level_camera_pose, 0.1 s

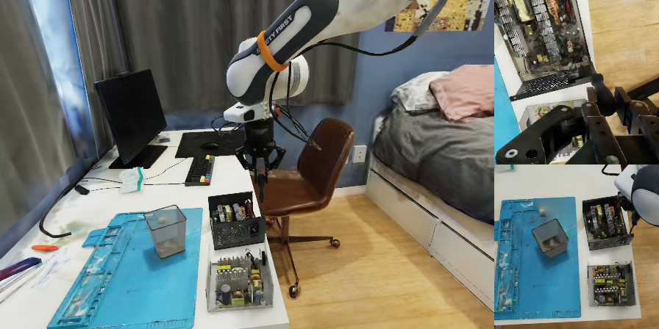R 30 338 679, 3 100 -4, 100 -3 -5, 20. Camera 535, -1 40 92, 100 2 0
R508584420503600496600497495020

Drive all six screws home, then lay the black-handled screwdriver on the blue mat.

R507588419500600496600499492000
